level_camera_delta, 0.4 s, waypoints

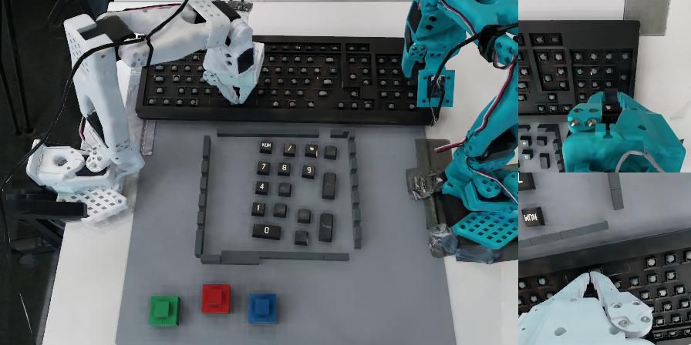R -52 557 381, 0 100 0, -97 0 23, 0. L 204 531 399, 3 100 -1, 100 -3 -4, 15. Camera 582, -1 91 42, 100 1 0

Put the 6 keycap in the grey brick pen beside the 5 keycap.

L400492396504508503485
